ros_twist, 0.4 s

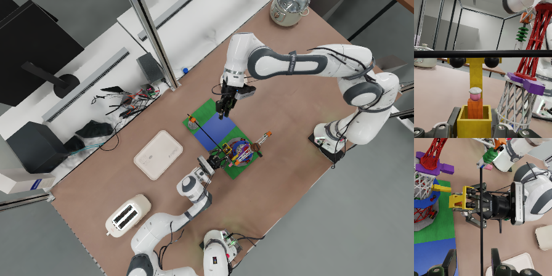R 520 0 382, -41 59 -70, 14 80 59, 39. L 375 82 204, -4 -100 1, -97 4 25, 32. Camera 409 205 1181, 10 -9 -99, -68 -74 0

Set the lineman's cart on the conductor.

right_twist: {linear: {x: 0.000, y: 0.000, z: 0.000}, angular: {x: 0.00, y: 0.00, z: 0.00}}
right_gripper: {position: 0.039}
left_twist: {linear: {x: 0.008, y: 0.032, z: 0.029}, angular: {x: 0.02, y: 0.00, z: 0.01}}
left_gripper: {position: 0.000}
